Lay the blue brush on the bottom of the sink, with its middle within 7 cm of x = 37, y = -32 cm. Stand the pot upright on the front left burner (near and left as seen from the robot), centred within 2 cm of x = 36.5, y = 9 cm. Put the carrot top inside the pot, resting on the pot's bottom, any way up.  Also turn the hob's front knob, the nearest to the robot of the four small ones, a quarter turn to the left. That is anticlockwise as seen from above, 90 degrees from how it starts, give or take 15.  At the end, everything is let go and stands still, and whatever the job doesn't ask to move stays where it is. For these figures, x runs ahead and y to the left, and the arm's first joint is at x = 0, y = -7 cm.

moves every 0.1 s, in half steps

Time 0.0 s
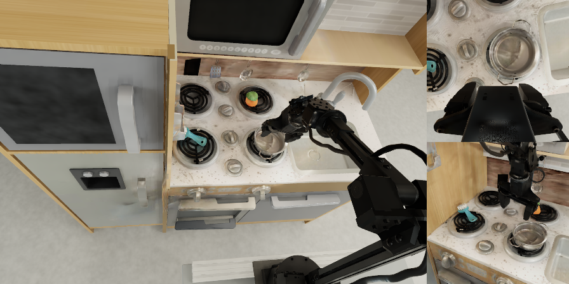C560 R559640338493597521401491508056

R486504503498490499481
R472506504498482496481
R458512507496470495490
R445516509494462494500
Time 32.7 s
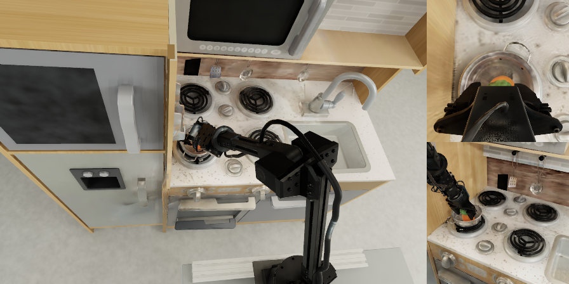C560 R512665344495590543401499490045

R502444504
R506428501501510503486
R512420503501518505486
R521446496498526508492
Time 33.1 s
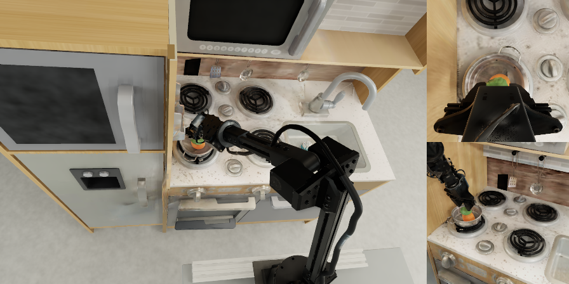C560 R514655343497591542400499495031

R529472492494534510500
R534490486489540510500
R543494484490542508500
R543494484490540508500
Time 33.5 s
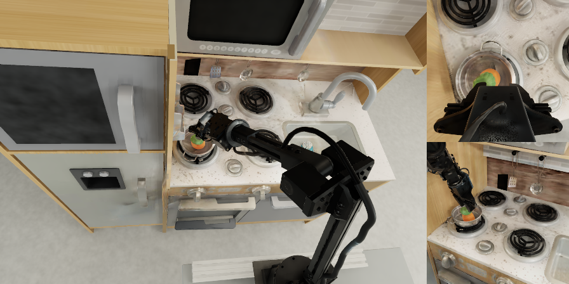C560 R519654340501593537402494519031

R542492486490540508500
R540492485489542510500
R540492485489540510500
R542494486490540508500
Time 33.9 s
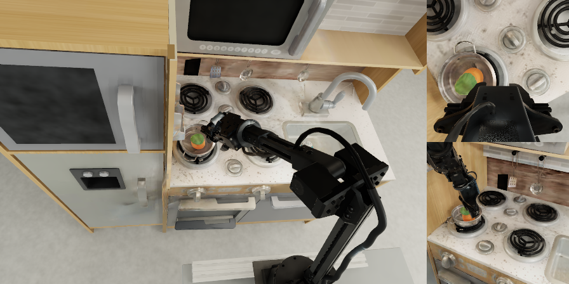C560 R526654337505596529411491545031

R542494486490542508500
R541496483488540509500
R540496485489540510500
R536500487490542508500
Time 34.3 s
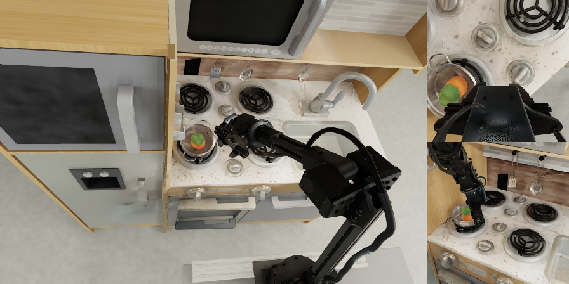C560 R533655333506598520426491567031

R533504488490542508500
R527512491489540510500
R524516491488540509500
R521524492488542509500
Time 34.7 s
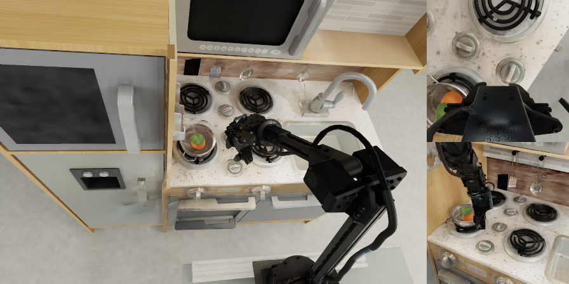C560 R537657332504599513447491584031

R519534493486542508500
R513536494486540508500
R511536497488538509500
R509524501492524505500
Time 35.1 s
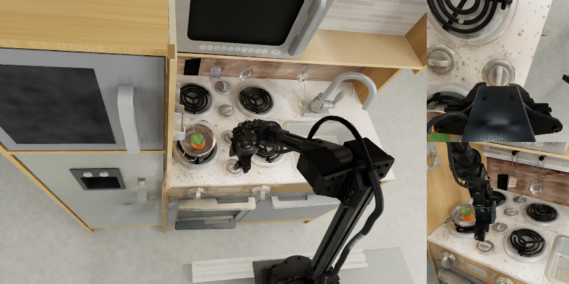C560 R539664329502600502469499595031

R508520502495516504500
R503518507500514504500
R502518504498514503500
R501514505498510503500
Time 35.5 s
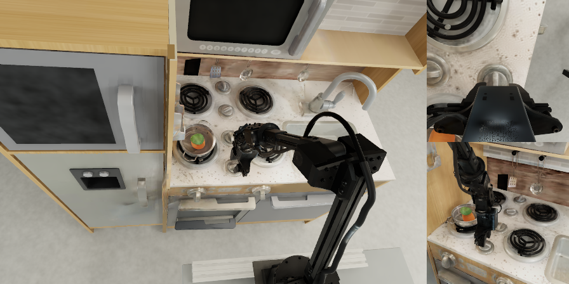C560 R540668328502600500475501597031

R499514506501506503500
R500514504
R500514504
R501514503
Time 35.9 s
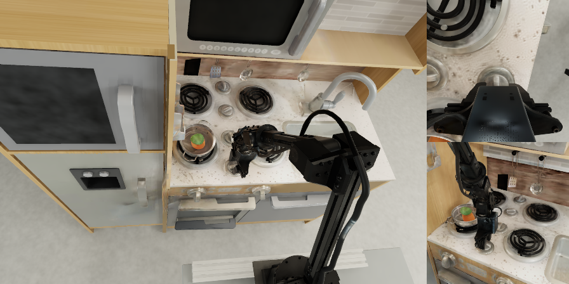C560 R540671329501600500476500597031

R501508503
R500502504501504503469
R500500504501504503469
R500498504501504503484
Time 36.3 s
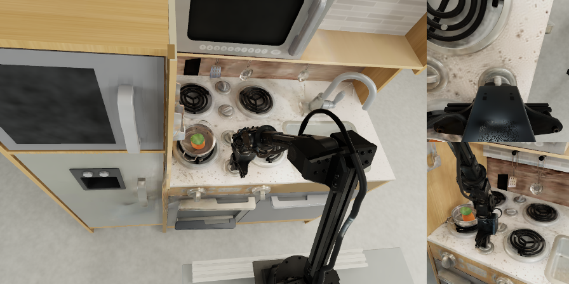C560 R540672329501600501476499597010

R500498500499504502491
R502498501499504502491
R501498503499504502491
hold
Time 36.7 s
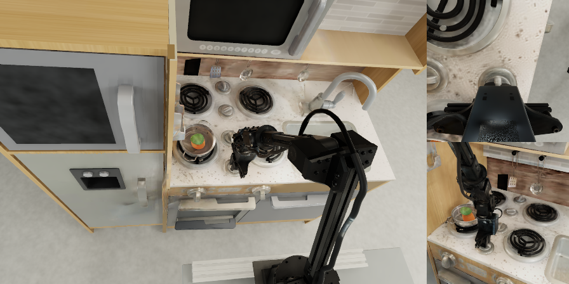C560 R540672329500600501477499597010

hold
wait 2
R501498503500472500491
R499498502500444500491
R500500500500420500491
